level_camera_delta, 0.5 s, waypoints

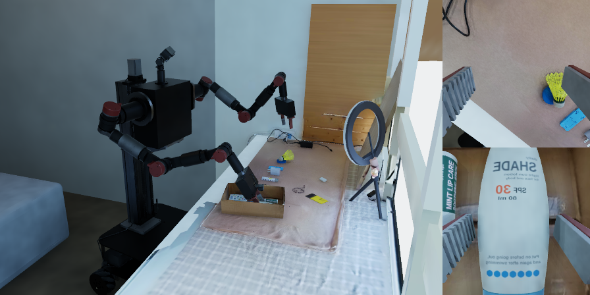R 174 815 1514, 53 84 -11, -20 0 -98, 63. L 386 656 2184, 19 98 9, 41 0 -91, 70. Base. Head 28 46. Camera 843, 0 34 94, 100 0 0

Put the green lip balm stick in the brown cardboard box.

R500487500500499500498 L500500500500500500499 B500500500 E500500
